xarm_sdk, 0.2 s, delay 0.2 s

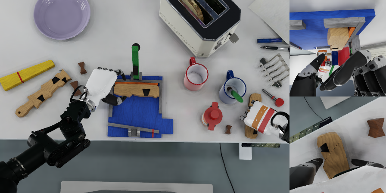R 369 -383 17, -4 8 -100, 43 90 5, 49, tips -52 99 198, -57 165 213, -54 106 159, -75 108 152, -95 111 146. L 466 37 63, 7 -81 -59, 100 3 7, 50, tips 34 102 189, 37 182 197, 42 129 142, 58 138 132, 77 145 123. Camera 166 -37 1260, 22 1 -97, 3 -100 0
right.set_servo_cartesian([369.3, -382.8, 17.4, 176.9, -4.0, 154.5])
right.set_gripper_position(423)
right.move_thumb(-51.5, 98.8, 197.6)
right.move_index(-57.2, 165.4, 212.9)
right.move_middle(-54.5, 106.2, 158.5)
right.move_ring(-75.0, 107.6, 151.6)
right.move_little(-95.5, 111.2, 145.7)
left.set_servo_cartesian([465.9, 37.2, 62.9, 172.8, 53.7, 85.7])
left.set_gripper_position(413)
left.move_thumb(33.6, 101.7, 188.7)
left.move_index(37.4, 182.5, 197.0)
left.move_middle(42.2, 128.8, 141.8)
left.move_ring(57.6, 137.9, 132.1)
left.move_little(77.0, 145.4, 122.8)

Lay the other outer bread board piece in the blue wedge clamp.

right.set_servo_cartesian([368.3, -382.8, 15.4, 177.1, -4.4, 154.5])
right.set_gripper_position(0)
right.move_thumb(-51.0, 102.6, 196.7)
right.move_index(-57.2, 161.2, 213.1)
left.set_servo_cartesian([465.8, 37.1, 62.7, 172.8, 53.6, 85.7])
left.set_gripper_position(463)
left.move_thumb(33.7, 102.0, 188.7)
left.move_index(37.4, 182.3, 197.0)
